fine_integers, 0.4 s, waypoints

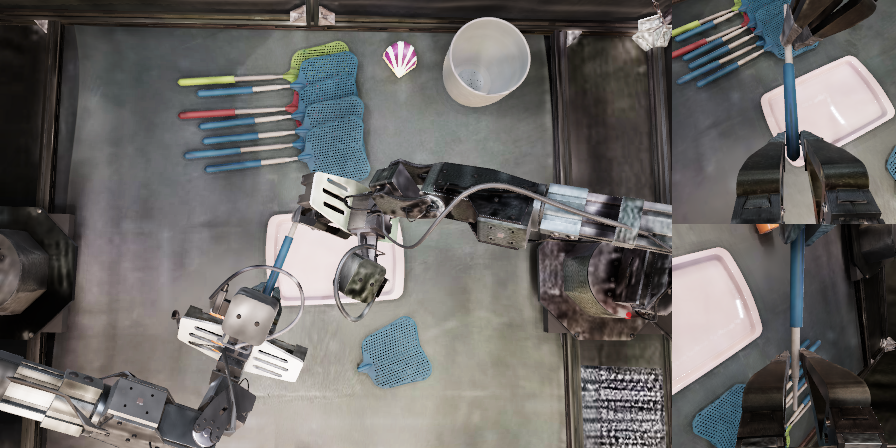R 74 10 161, -6 67 -74, 27 73 63, 7. L -24 56 158, 65 -27 -71, -36 -93 2, 11. Camera 0 -9 854, 10 -4 -99, 1 -100 4
7442,1035,16059,-3453,-27739,-10469,703,-2403,5604,15753,27234,-5015,11176,1118

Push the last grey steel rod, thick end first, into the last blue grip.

6361,1247,16163,-3370,-27704,-10712,0,-2412,5615,15738,27241,-5014,11172,0
